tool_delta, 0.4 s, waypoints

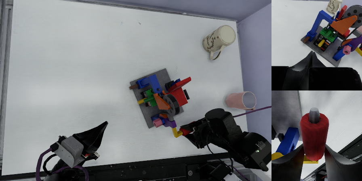R 350 593 -85, -5 99 13, 38 14 -92, 34. L 20 493 -44, 59 -1 81, 75 -37 -55, 0. Camera 700, 23 97 12, 97 -23 0

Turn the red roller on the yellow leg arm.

R497483547522498500494 L500500500
